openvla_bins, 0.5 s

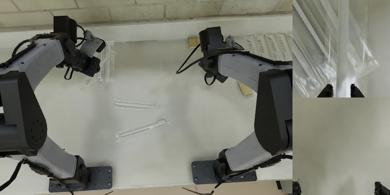R 271 -113 737, 42 -8 90, 71 65 -28, 62. L -187 -108 726, 25 9 97, 87 41 -26, 17. Camera 702, -2 -39 -92

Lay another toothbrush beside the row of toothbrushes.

156 161 113 126 140 174 168 107 118 140 127 110 84 0
